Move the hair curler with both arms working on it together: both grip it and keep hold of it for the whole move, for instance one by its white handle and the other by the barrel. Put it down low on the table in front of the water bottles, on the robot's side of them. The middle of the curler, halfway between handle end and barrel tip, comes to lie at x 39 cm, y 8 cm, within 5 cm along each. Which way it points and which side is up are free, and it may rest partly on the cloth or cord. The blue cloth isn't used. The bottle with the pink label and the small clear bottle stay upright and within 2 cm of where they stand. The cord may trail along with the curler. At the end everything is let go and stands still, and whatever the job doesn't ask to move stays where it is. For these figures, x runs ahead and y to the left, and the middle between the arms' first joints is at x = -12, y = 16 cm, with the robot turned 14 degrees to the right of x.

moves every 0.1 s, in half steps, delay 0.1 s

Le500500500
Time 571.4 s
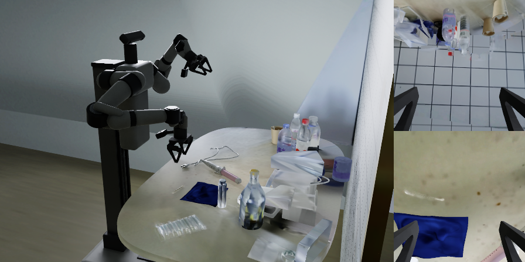C520 R488680648498600501536500593089e413619612 L522608751574561472533503594089e450625818

L504502501e502500499
L510502503498498501500e504502501
L517502507494498502500e506502500
L520500508494496502500e508504499
L524500508493496505500e513504500
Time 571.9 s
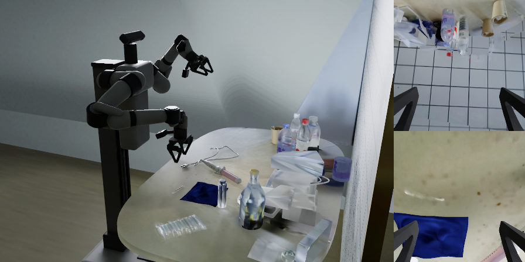C520 R488680648498600501536500593089e413619612 L524609752573562471532505595089e450626817

L532498512491494503500e515504499
L538500516491492503500e515506499
L539502514489494504500e516508498
L540502511487496505500e520508497
L545502511485494505500e520510497
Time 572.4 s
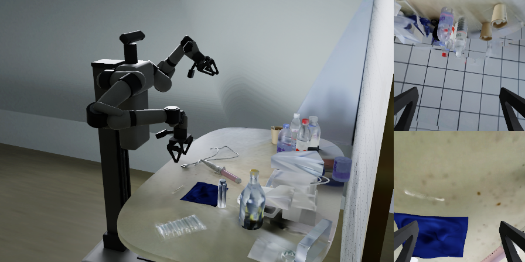C520 R488680648498600501536500593089e413619612 L532611755571564470528514595089e454627817

L546504511485494505500e522508496
L548508508485494505500e524508496
L549510506486494507500e528510494
L551512501484496508500e531508493
L553512500486496507500e531508493
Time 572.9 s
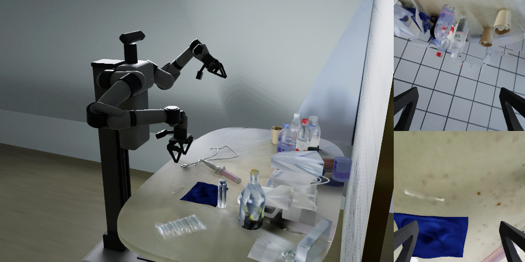C520 R488680648498600501536500593089e413619612 L543615757568565465521528594089e460630816

L553516494486496507500e533508490
L550520486486498507500e535508490
L550522480486500509500e534506488
L549524476486500509500e538504486
L545524467488502509500e537504484
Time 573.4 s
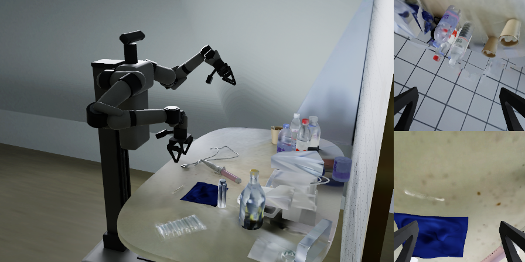C520 R488680648498600501536500593089e413619612 L556623754562567459516540590089e469632813

L543528459489502510500e539504484
L537530450491504510500e540500481
L533528443492506507500e539498479
L528530437495508508500e541496479
L522530430496510508500e542494476
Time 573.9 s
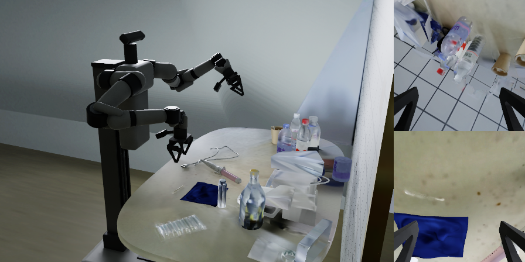C520 R488680648498600501536500593089e413619612 L564634741552570452515548586089e478633809

L515528424498510507500e542492474
L509528420498512507500e540490475
L502530416500514506500e539486473
L493530415503516503500e537484474
L484530414505516502500e535482473
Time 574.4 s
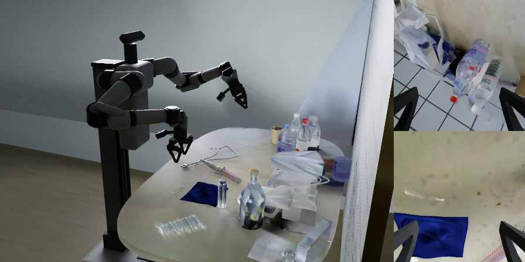C520 R488680648498600501536500593089e413619612 L565645721540575447521549585089e488631802

L478532416507516502500e534480471
L473532418509518501500e532480471
L468532422510520498500e531478469
L461532427509520497500e528476471
L456534433511520496500e527474473
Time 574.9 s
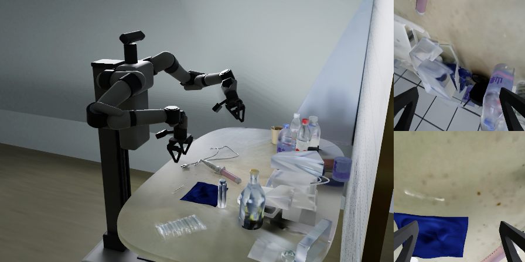C520 R488680648498600501536500593089e413619612 L556656700529581448534542584089e496626795

L453536440513520495500e524472472
L451534448513520495500e522472473
L449534455514520493500e520472474
L450538463514520493500e516472475
L451538471514522493500e515472477
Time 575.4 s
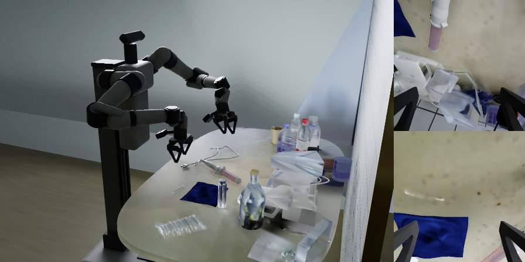C520 R488680648498600501536500593089e413619612 L542668687522586455551530581089e501620789

L455536480514520491500e513472478
L457534486514518491500e510472481
L457534492514518491500e508474482
L463532497512518491500e508476482
L467532502512516491500e507478485
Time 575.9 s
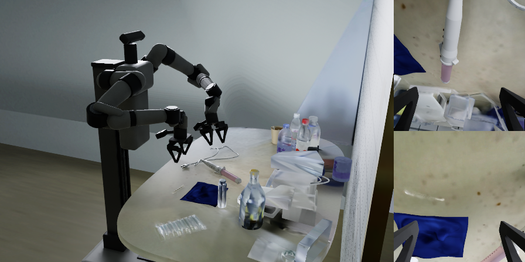C520 R488680648498600501536500593089e413619612 L529679683520591463566516573089e504614784

L472530506512514491500e505478485
L475526507510514492500e504480488
L480522509508512493500e503482490
L483520511509510495500e504484492
L486518509507510495500e502488493
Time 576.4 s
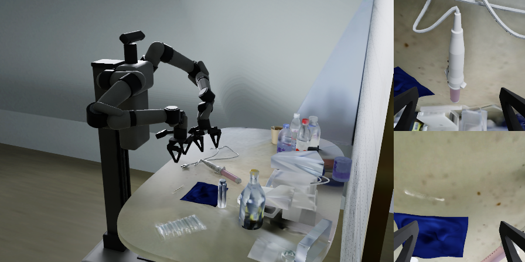C520 R488680648498600501536500593089e413619612 L521686686521593470576504565089e505609781

L492512507505508496500e502490495
L494510506503504497500e501492497
L498506505e499494498
Le500496500
hold
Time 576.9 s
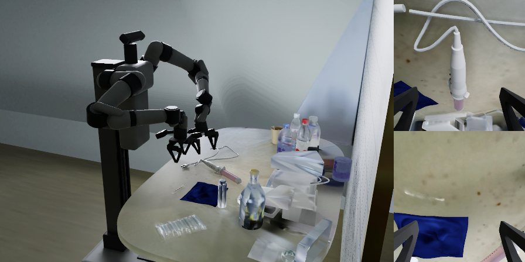C520 R488680648498600501536500593089e413619612 L518689687522594472578500562089e505608779

hold
hold
hold
R509502497499504498500e504504501
R539506490502514495500e514514503
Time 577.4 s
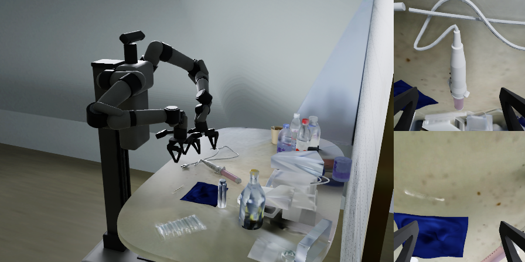C520 R488680648498600501536500593089e413620612 L518689687522593472579500562089e505607779

R577512483505528490500e531530510
R613516476505540485500e550538514
R634516483507542483500e569540520
R647518496505540483500e586536526
R652516509500536483500e600528534
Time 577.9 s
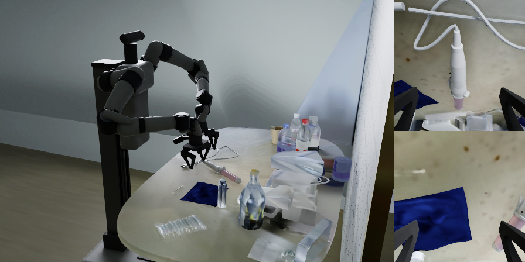C520 R510686643507600503560493579089e424626615 L518689687522593472579500562089e505607779

R649510525498530482500e605516538
R636504536494522483500e602504542
R615498537491516486500e592494541
R591492533490508489500e572490535
R559490521493504492500e544490522
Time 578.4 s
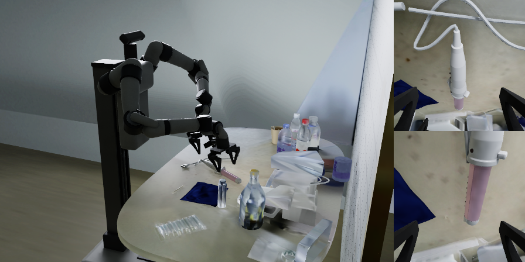C520 R541691648517598495576490565089e445630624 L518689687522593472579500562089e505607779

R528492511498502494500e519494510
R509496501
hold
hold
hold
R503528497497500499470 L505528490500500500474
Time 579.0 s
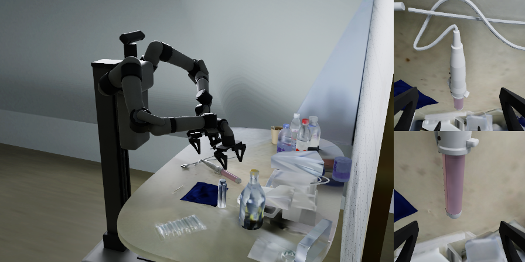C520 R546690650520598494576488564089e450629627 L518689687522593472579500562089e505608779

R504550494497500499470 L509550484500500500474
R500548500501500502484 L502548482501500502486
R497542510 L491540482
R499538509 L498534482
R496536508 L500534487
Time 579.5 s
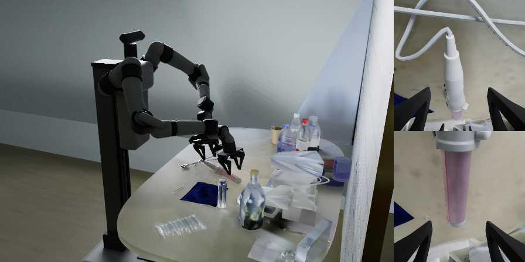C520 R548698648522597492577488563059e451631628 L522698685523593473578499562062e506613775

R495532508 L498528488
R496522508 L496518489
R497518510 L497514491
R496518508 L497512491
R496520508 L497512492
